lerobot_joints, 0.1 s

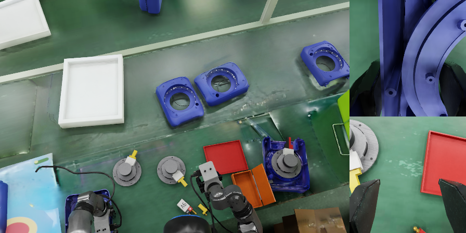R joints -33 -25 8 -30 102 78 -80, 281 -92 128, 66 14 -74, 30 -95 8, 54. L joints -75 86 -101 14 57 -62 -11, 156 292 26, -19 -3 -98, -12 99 0, 43. Camera 47 34 1167, 42 -2 -91, -6 -100 0
{"right_j1.pos": -33.3, "right_j2.pos": -24.7, "right_j3.pos": 8.4, "right_j4.pos": -30.1, "right_j5.pos": 102.5, "right_j6.pos": 78.0, "right_j7.pos": -80.1, "right_grip.pos": 65, "left_j1.pos": -75.0, "left_j2.pos": 86.4, "left_j3.pos": -100.9, "left_j4.pos": 13.8, "left_j5.pos": 56.9, "left_j6.pos": -61.6, "left_j7.pos": -11.0, "left_grip.pos": 52}

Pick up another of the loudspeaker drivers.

{"right_j1.pos": -38.2, "right_j2.pos": -24.9, "right_j3.pos": 18.2, "right_j4.pos": -25.0, "right_j5.pos": 101.8, "right_j6.pos": 72.5, "right_j7.pos": -77.8, "right_grip.pos": 64, "left_j1.pos": -75.0, "left_j2.pos": 86.4, "left_j3.pos": -100.9, "left_j4.pos": 13.8, "left_j5.pos": 56.9, "left_j6.pos": -61.6, "left_j7.pos": -11.0, "left_grip.pos": 0}
